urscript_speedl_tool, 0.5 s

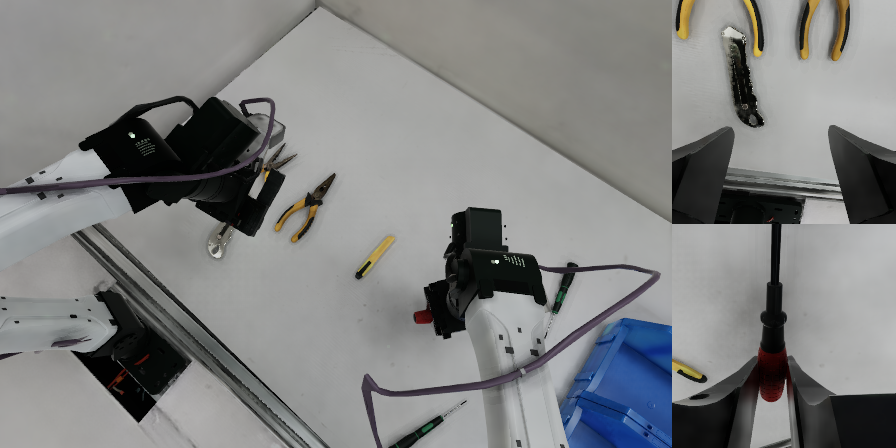R 156 691 121, 16 99 5, 19 2 -98, 22. L -160 620 277, 20 91 36, 86 1 -51, 78. Camera 759, -1 93 37, 100 1 0

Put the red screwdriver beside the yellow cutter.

speedl(in_tool([-0.026, -0.049, 0.000, 0.11, 0.00, -0.71]), a=5) # right
rq_move(255) # right
speedl(in_tool([0.000, 0.000, 0.000, 0.00, 0.00, 0.00]), a=5) # left
rq_move(33) # left
